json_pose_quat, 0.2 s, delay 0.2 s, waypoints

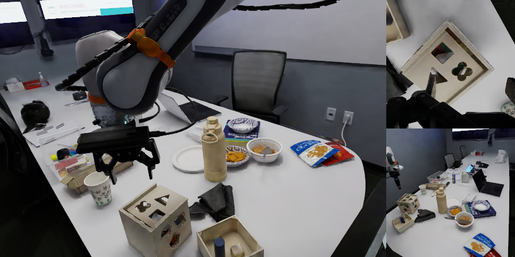R 522 352 252, -1 0 -100, 58 81 0, 87. Camera 37 523 613, 71 -56 -43, -65 -75 -10
{"arm": {"position": [0.522, 0.352, 0.252], "rotation": [0.003, -0.305, -0.952, 0.002], "gripper": 0.087}}

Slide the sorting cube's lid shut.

{"done": true}
